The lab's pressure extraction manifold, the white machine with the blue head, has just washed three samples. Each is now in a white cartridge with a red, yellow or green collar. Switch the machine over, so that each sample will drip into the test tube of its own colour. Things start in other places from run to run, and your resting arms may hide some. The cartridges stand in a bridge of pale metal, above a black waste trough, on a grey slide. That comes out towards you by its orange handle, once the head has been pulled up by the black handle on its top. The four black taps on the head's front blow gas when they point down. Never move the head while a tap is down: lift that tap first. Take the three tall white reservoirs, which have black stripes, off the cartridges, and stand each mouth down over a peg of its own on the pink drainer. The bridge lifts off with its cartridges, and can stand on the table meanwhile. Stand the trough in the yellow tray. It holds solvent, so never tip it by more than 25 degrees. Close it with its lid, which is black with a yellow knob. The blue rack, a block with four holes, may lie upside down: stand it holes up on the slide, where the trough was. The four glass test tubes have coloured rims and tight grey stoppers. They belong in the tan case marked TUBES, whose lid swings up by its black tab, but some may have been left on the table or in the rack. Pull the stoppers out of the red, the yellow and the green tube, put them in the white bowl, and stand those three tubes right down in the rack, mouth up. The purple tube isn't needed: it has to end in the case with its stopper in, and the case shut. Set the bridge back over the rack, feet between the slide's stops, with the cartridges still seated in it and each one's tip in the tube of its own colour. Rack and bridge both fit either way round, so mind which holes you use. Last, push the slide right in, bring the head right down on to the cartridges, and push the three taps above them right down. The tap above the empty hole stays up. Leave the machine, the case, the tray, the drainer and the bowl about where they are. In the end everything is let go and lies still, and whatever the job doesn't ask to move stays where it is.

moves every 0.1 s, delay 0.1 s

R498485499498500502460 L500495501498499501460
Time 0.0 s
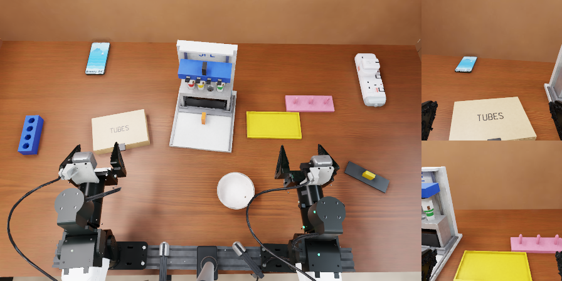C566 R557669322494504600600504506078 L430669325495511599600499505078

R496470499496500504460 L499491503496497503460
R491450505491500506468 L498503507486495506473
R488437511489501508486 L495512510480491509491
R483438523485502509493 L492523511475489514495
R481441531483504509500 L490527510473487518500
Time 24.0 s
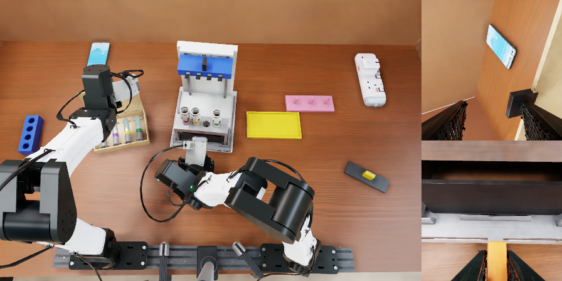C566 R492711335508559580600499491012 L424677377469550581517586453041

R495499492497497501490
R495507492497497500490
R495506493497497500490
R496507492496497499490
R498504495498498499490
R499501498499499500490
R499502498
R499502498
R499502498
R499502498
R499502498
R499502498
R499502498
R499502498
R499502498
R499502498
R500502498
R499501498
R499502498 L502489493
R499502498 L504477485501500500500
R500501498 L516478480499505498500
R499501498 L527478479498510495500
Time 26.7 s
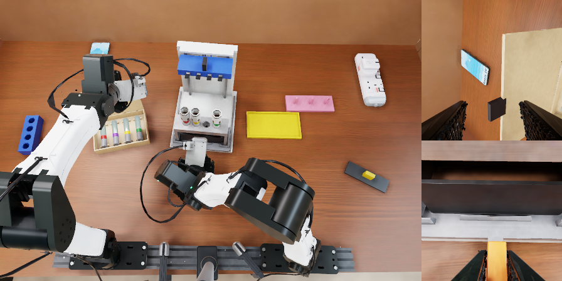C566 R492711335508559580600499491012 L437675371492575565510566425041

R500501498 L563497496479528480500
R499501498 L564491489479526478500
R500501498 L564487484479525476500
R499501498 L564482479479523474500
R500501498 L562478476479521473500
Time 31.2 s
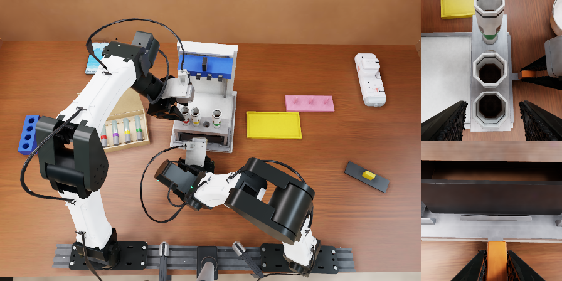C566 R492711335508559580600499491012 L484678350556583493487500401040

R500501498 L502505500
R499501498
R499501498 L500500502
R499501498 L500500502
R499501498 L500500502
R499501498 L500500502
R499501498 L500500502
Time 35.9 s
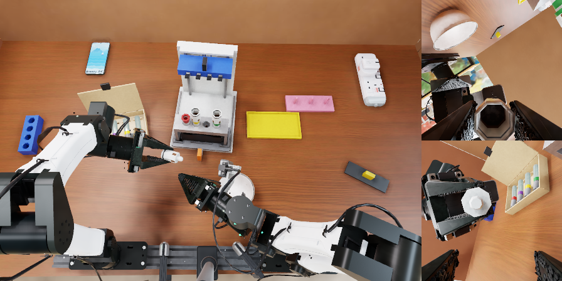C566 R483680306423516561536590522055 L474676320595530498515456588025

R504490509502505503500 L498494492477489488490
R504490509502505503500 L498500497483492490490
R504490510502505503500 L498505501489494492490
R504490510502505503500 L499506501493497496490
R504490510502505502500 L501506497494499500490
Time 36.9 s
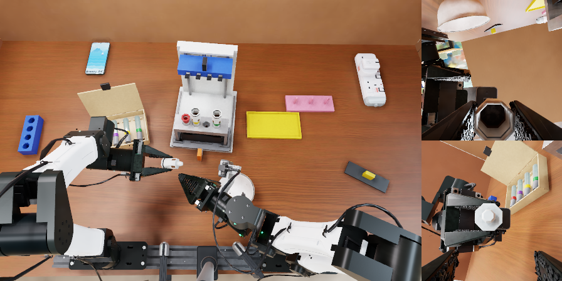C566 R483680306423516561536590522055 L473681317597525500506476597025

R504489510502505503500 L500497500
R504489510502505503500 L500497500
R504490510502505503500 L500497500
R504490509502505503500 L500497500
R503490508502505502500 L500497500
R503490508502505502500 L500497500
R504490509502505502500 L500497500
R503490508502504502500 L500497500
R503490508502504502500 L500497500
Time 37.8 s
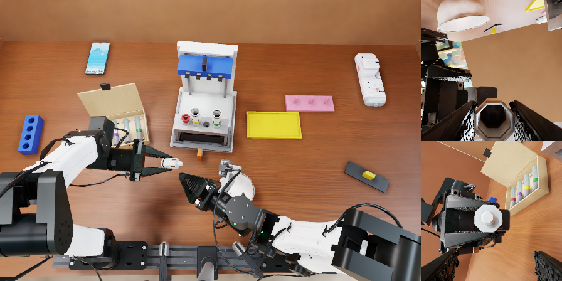C566 R484680306423516562537591522055 L473681317597525500506475597025

R503490508502504503500
R503490508502504503500
R503490508502504502500
R503490507502504502500
R503490507502504502500
R503490508502504502500
R503490508502504502500
R503490508502504502500
R503490508502504502500
R502490508502504502500
R502491507502503502500
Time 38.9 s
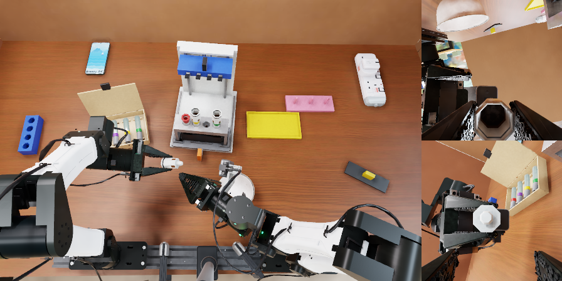C566 R484680307424515563536591522055 L473680317597525501506475597025

R501492506502503502500
R501493505502502502500
R500493505502502502500
R500493505502502502500
R500494505
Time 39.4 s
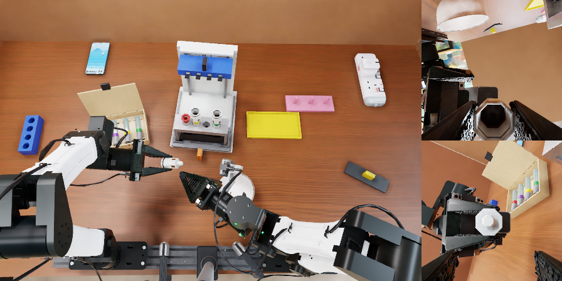C566 R484679307424515563536591522055 L473680317597525501506475597025

R500495504
R500495505
R493488511502502504500
R486482517503501507500
R482484520502501506500
R480488517502499505500
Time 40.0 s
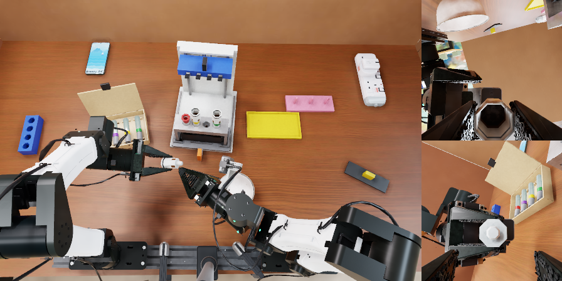C566 R482677311425511566533592522055 L473680317597525501506475597025

R479493515501498503500
R478495516501498502500
R479492516502498503500
R480490515503498503500
R489499506501498500500
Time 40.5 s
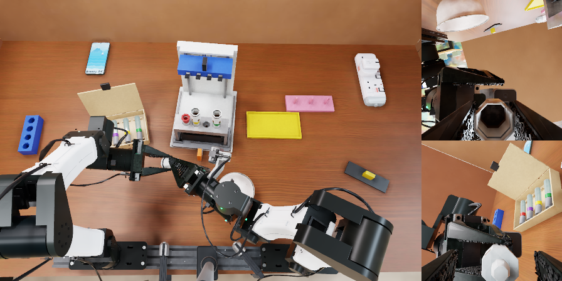C566 R476677317425510565532592523055 L473680317597525501506475597025

R496508498499499498500
R499507497
R500506499
R499506498
R499506498
R499506498
R499506498
R499505498
R500504499
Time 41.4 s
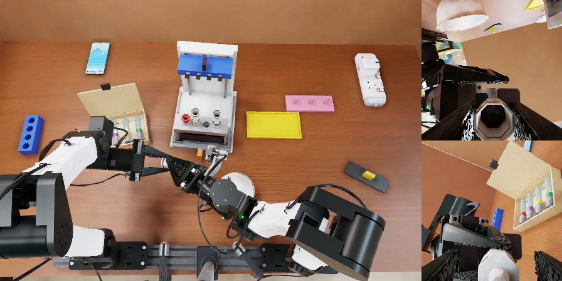C566 R475679316424511565533592522055 L473680317597525501506475597025

R501502500
R501502500
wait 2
R501501500500500500460
R500501500500500500460
R500500500500500500466
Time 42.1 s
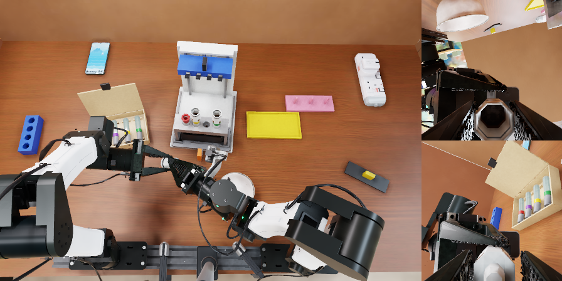C566 R475679316424512564533592522025 L473680317597525501506475597025

R500501501500500500475
R500501501500500500476
R500501501500500500476
L500499500500500500521
L500500500500500500521
L500500501501500500517
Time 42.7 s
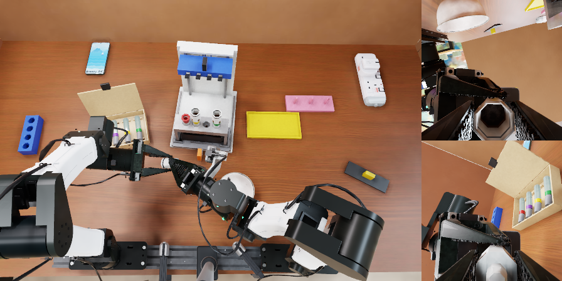C566 R475679316424512564533592522025 L473680317597525501506474596044

L500500501
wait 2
R507495499502501498490 L495497505503500501500
R514492497503502496490 L489493509505499501500
R519474509505506495490 L485495509507500501500
R519456524507509496490 L482500506507501502500
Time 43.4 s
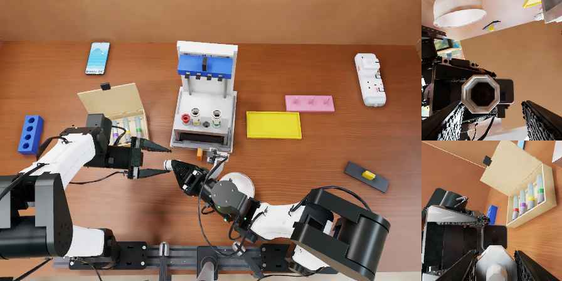C566 R478680315426517565539590521025 L471677319597524502505474596044

R524447533508512495490 L483505503511505505496
R526439536510513494490 L485508502517508508500
R535441539510514489490 L493513501526515513500
R542445545509515485490 L500516499531521517500
R546455552507515481490 L502515500533523519500
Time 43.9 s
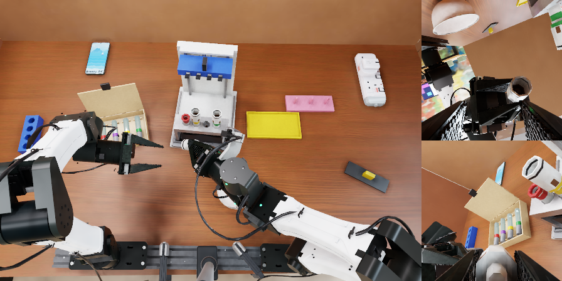C566 R493668329443529577559580513025 L468675321595530499515455588041

R548464555505514478490 L503514501534524520500
R551473555502512477490 L502514504534523520500
R553479555500511476490 L501513506534523520500
R555485554498510477490 L500511508533523520500
R556488553497510478490 L499511510533523520500
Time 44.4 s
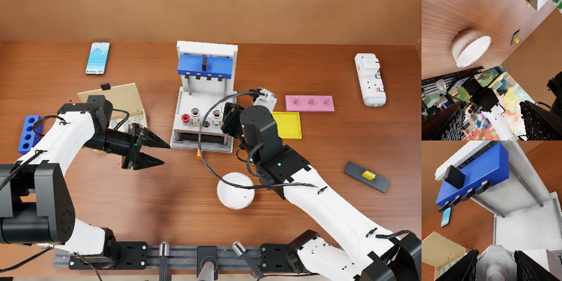C566 R519663351475548584582557492025 L471676323586550490546430554041

R560492549496509479490 L499509513534523520500
R563495546494508480490 L499507514534522520500
R566497542493507482490 L499504516534522519500
R567499540492506483490 L499502518534522519500
R568503536491505485490 L500499521534522519500
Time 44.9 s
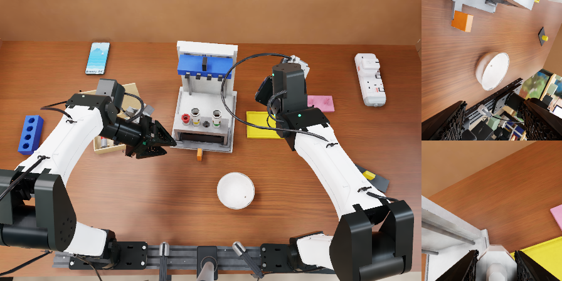C566 R551667369505565576590529468025 L475676329573568495569427501041

R569506534490505486490 L501497522535522520500
R568511531490504488490 L501493523535521520500
R568514530491504490490 L501490524535521520500
R565521529491503491490 L501487525535520520500
R563527528491502493490 L502484526535519521500
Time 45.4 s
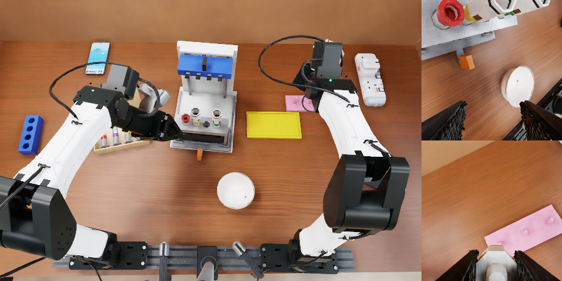C566 R581678380522576562588511455025 L480670336561579510573449454041

R556528525492501494490 L503480526535518521500
R551526522494500495490 L504476527536518521500
R539522517497499496490 L504476526534516520500
R529520514499499497490 L503477525531514519500
R516522506498498498490 L504500522522511518500
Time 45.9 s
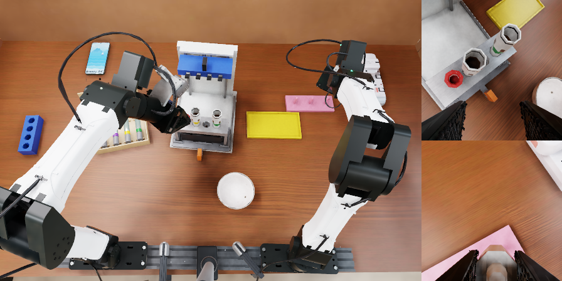C566 R599692384528580553587502451025 L485662342553580528565483426041

R507525499497498500490 L505522520515508517500
R500516498498499500490 L504532516506503514500
R496511497498502499490 L500541511499499511500
R497505499 L496537506497497509500
R499503499 L494527503497498508500
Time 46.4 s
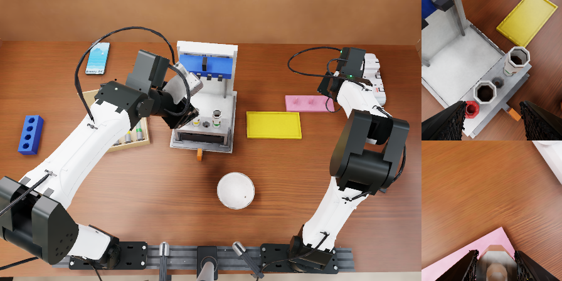C566 R600698384528581552587501451025 L489666347549580535560498420041

R499503499 L494520501498498507500
R499503499 L494519502498498506500
R499503499 L495519502498498506500
R499503500 L495519501498498506500
R499503500 L495519502498498506500
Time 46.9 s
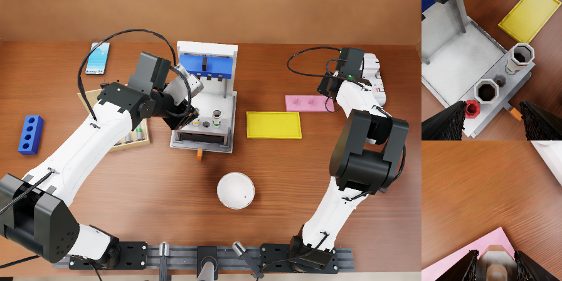C566 R600698384529581551587500451025 L489666347549580535561498420041

R499502500 L495519501498498506500
R499502500 L495518501498498506500
R499502500 L495519501498498506500
R499502500 L495518501498498506500
R499502500 L495518502498498506500
R499502500 L495518502498498506500
L495518501498499506500
L495518502498499506500
L495518502498499505500
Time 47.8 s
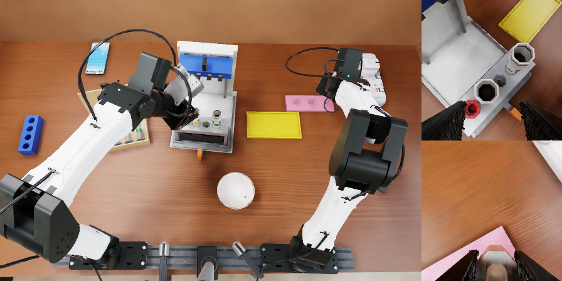C566 R600698384529581551587500450025 L489666347548580536561499421041

L495518501498498505500
L495518501498498505500
L495518501498498506500
L495518501498499506500
L495518501498499506500
L495518501498498506500
L495518501498498505500
L495518501498499505500
L495519501498499506500
L495519501498498506500
L495518501498498505500
L495518501498499506500
L495519501498499506500
L495519501498499506500
L495518501498498505500
L495518501497498505500
L494519501497498506500
L495518501498499506500
L495518501498499505500
L495518501498498505500
L495518501497498506500
L495519501497499506500
L495518501498499505500
L495518501498499505500
L495518501498498505500
L495518501498498505500
L494518501498498505500
L494518501497498506500
L494518501498498506500
L495517501498498505500
L494517501498498505500
L494518501498498505500
L495518501498498505500
L494517501498498505500
L494517501498498505500
L495517501498498505500
L495517501498498505500
L494517501498498505500
L494517501498498505500
L494517501498498505500
L494517501498498505500
L495517501498498505500
L495515501498499505500
L497511501498499504500
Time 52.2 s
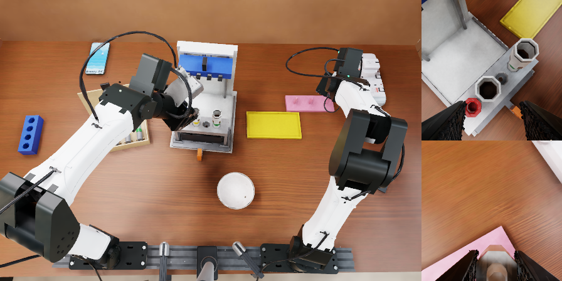C566 R600698384529581551587500450025 L488669348546581535561499421041

L498508501499500503500
L498508501499500503500
L498507500
L498507500
L498507500
L498507500
L498507500
L499506500
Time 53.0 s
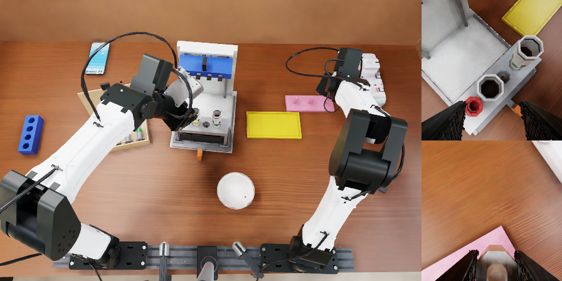C566 R600698384529581551587500450025 L488670348545582535562500421041

L499505500
L499503499
L500502499
L500502499
R500505499498500501490 L503508502
R500511499 L507513505
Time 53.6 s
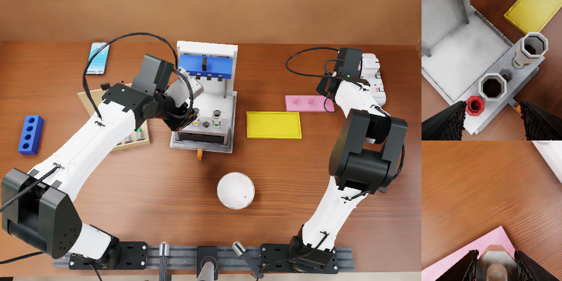C566 R600699383529581550587500450025 L488671348544583535562500422041

R500516499497500501490 L509519508
R500517499496500501490 L510520508
R500517500497500501490 L508518506
R501516501498500501490 L507515505
R501514502499500501490 L504509503
